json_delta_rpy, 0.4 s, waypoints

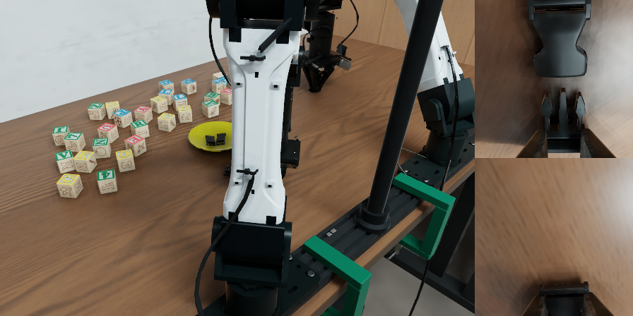R 397 -357 14, -2 1 -100, -96 28 3, 18. L 167 56 14, -2 3 -100, -78 -63 -1, 18. Camera -212 458 456, 62 -54 -56, -65 -76 0

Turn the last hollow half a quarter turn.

{"right": {"position": {"x": -12.3, "y": 9.5, "z": 49.6}, "rotation": {"roll": 0.0, "pitch": -0.3, "yaw": 10.4}, "grip": 0.00}, "left": {"position": {"x": -1.7, "y": 1.4, "z": -2.1}, "rotation": {"roll": 0.2, "pitch": 0.3, "yaw": -0.3}, "grip": 0.00}}
